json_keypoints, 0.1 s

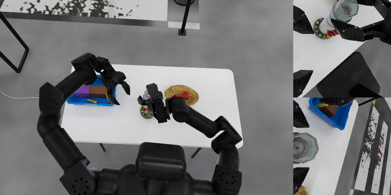R 499 64 258, 65 33 -69, 44 -90 -1, 83. L 450 197 277, -28 -40 -87, -82 57 0, 77. Camera -26 35 1298, 44 3 -90, 9 -100 1
{"right": {"points": [421.4, 24.5, 340.1, 476.5, 109.8, 258.1, 522.1, 17.6, 257.3]}, "left": {"points": [484.0, 244.3, 381.7, 410.5, 224.2, 277.0, 490.3, 168.8, 276.7]}}

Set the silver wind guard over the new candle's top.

{"right": {"points": [415.6, 20.6, 349.1, 471.1, 106.0, 267.0, 516.8, 12.6, 266.6]}, "left": {"points": [483.9, 244.5, 381.6, 410.0, 224.6, 276.9, 490.7, 168.6, 276.7]}}
